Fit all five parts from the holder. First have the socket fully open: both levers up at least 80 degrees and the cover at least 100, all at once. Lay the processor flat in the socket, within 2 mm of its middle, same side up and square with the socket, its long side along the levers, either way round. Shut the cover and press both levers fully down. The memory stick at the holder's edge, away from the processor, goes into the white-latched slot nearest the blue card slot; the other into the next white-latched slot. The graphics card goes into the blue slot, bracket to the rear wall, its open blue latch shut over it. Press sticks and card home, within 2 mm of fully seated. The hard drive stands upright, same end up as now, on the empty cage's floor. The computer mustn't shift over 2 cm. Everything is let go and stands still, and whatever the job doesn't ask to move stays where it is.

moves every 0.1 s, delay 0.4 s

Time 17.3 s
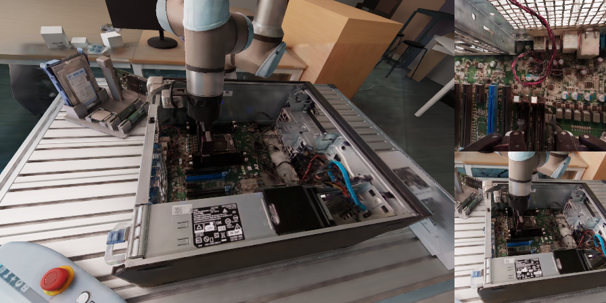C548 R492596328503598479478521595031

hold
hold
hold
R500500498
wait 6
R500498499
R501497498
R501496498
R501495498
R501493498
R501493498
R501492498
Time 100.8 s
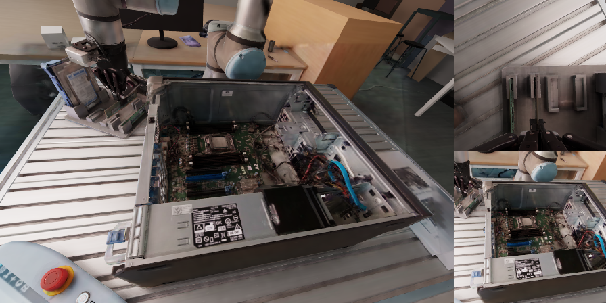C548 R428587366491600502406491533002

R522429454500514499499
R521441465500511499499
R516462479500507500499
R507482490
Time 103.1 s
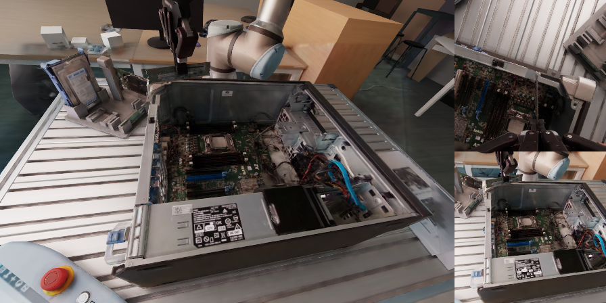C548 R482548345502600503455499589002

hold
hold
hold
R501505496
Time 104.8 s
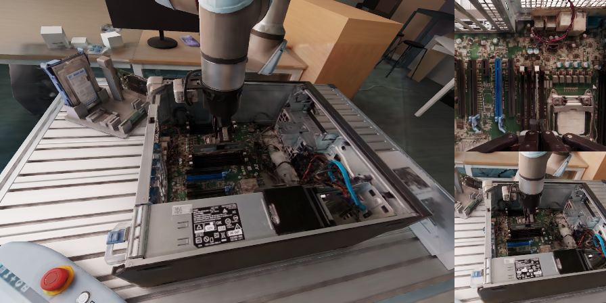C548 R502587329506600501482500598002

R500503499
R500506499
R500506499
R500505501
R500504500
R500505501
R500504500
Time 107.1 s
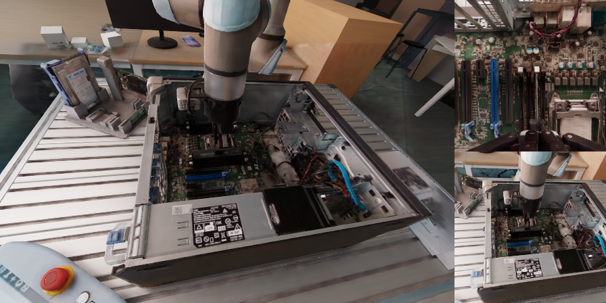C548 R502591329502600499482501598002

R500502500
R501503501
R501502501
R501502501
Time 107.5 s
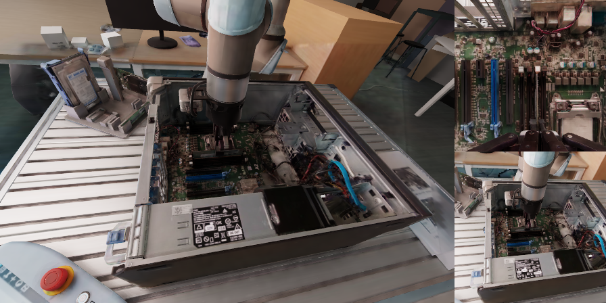C548 R502592329501600500482500598002

R500503500
R500504500
R500503501
R501502501
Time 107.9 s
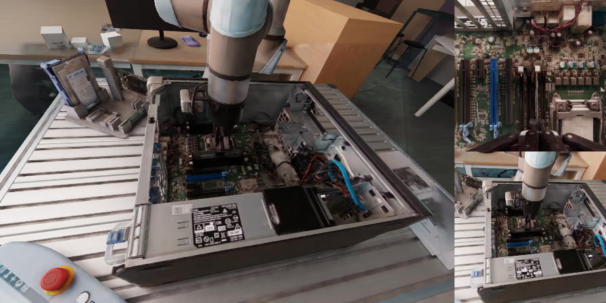C548 R502592329500600500482500598002

hold
hold
hold
hold
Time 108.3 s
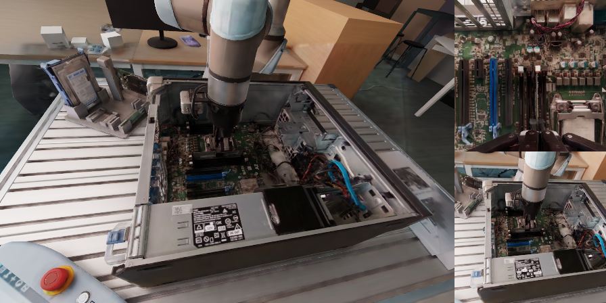C548 R502593329500600500482500598002

hold
R500500500499500500514
R500500500499500500509
R500499500500500500508
hold
R499494499
R500491500
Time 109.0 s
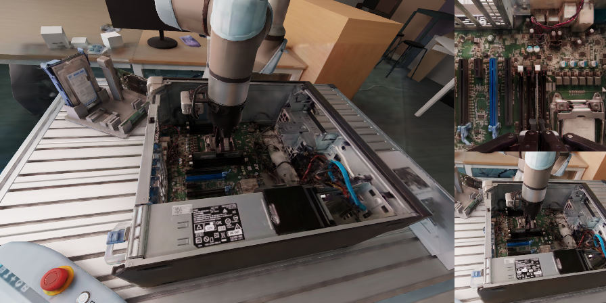C548 R502593329500600500482500598008

R500486500
R500486500
R499487499499500500508
R499490499500500500508
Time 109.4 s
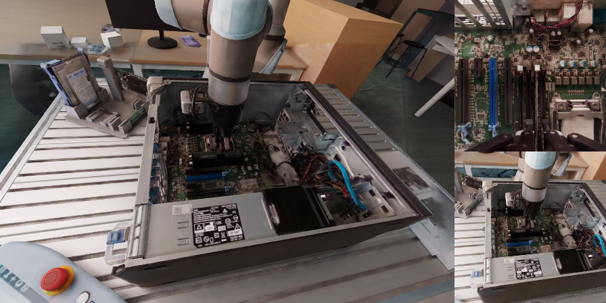C548 R502592329500600500482500598011

R500491499500500500507
R500491499
R500494500
R500497500
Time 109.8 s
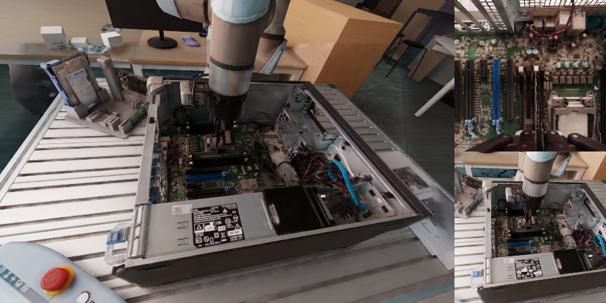C548 R502588329500600500482500598018

hold
hold
R497496498
R490488492500497500500
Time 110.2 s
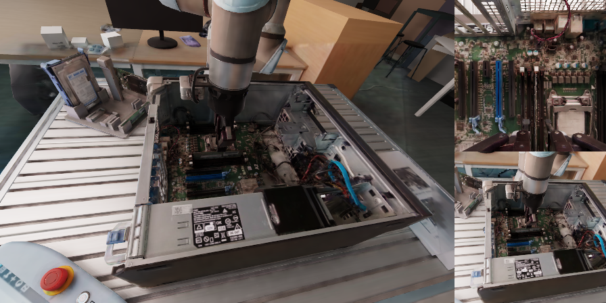C548 R502585329500600500482500598019

R479475484500494500500
R468461478499490500500
R459449476499488500500
R452438478499486500500
R448430482500484500500
R446423488500483500500
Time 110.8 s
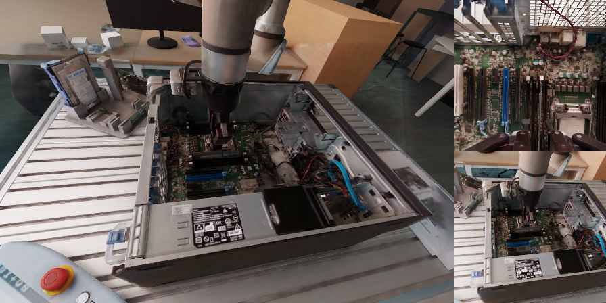C548 R496578324500600500476500597019

R448420495500483500500
R451420503499484500500
R457424509499485500500
R464432513499486500500
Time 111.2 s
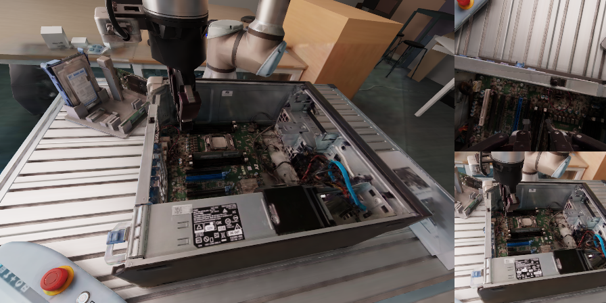C548 R480557318500600500460501592019

R473442514500488500500
R481456513500491500500
R489472509500495500500
R495487505
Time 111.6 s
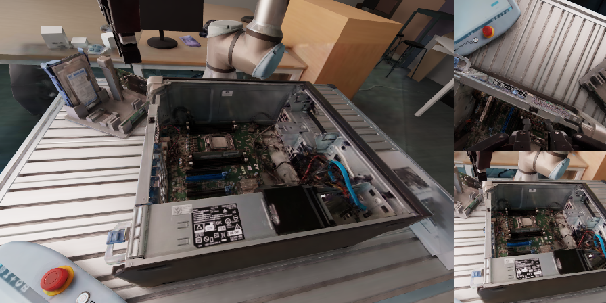C548 R461526320501600499440501580019

R499496501
hold
hold
hold
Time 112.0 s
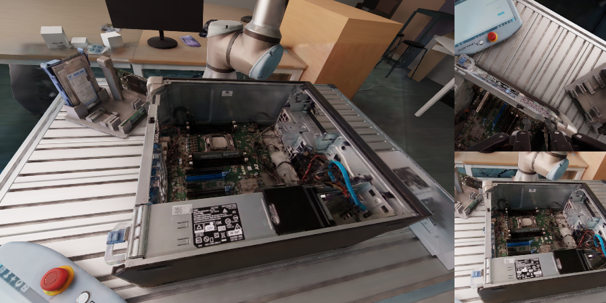C548 R456514324501600499434501575018

R497503501500499500500
R490514503500497500500
R479531507500494500500
R470548511500491500500
R464562518500489500500
R463572526500487500500
R464579534500486500500
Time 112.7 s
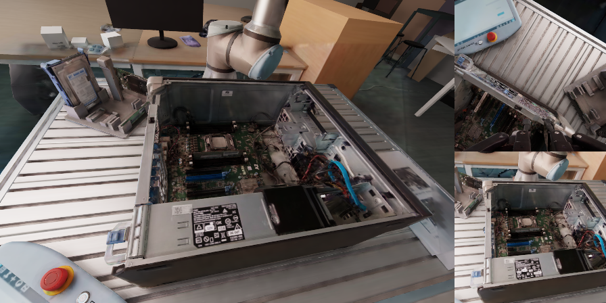C548 R454517324501600499432501573018

R468583541500485500500
R475583547500484500500
R483580551500484499500
R492575551500485499500
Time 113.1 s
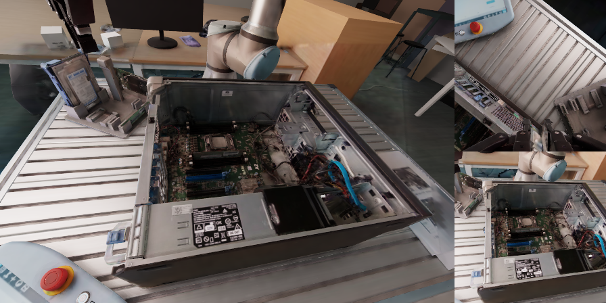C548 R440543333501600499421501561018

R499567549500486499500
R506557544500487500500
R508545537500489500500
R509534528500492500500
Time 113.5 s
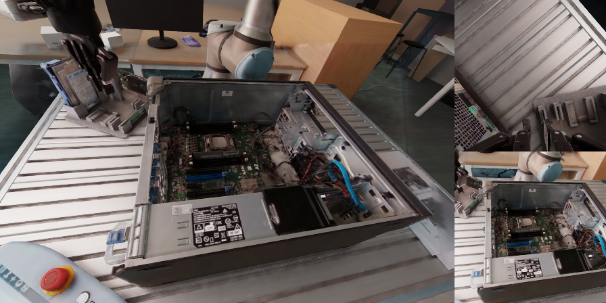C548 R432572351501600499410502544018

R507520517500495500500
R504509508
R501502502
hold
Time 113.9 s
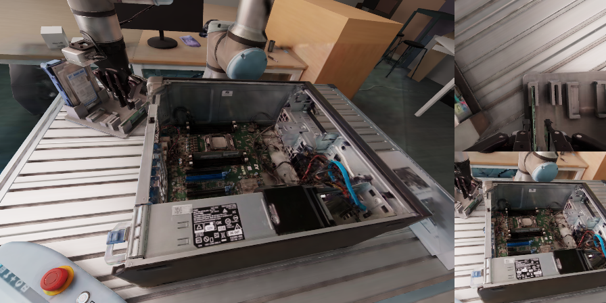C548 R434589363501600499405502532018

hold
hold
R500503500
R501505500
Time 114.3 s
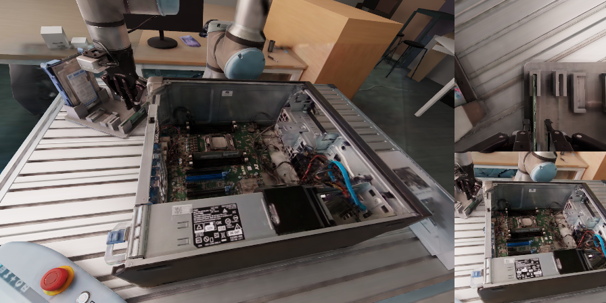C548 R436592366501600499404502529018

R501507500
R501506500
R500505500
R501504500
R501504500
R501504500
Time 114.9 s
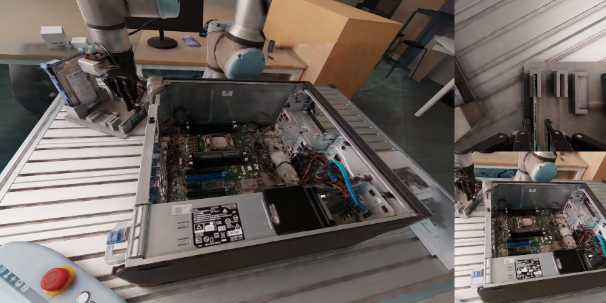C548 R436594366501600499404502529018

R500504500
R501504501
R501503501
R501503500
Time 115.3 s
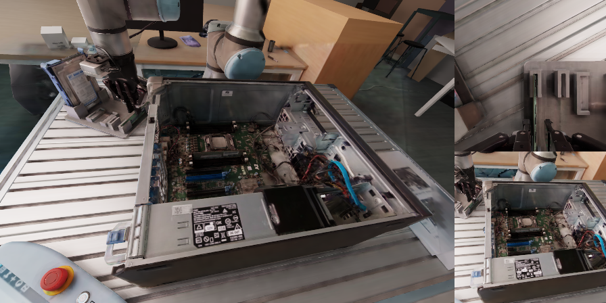C548 R436595366501600499404502529018

R500503500
R500504500
R500503500
R500503500
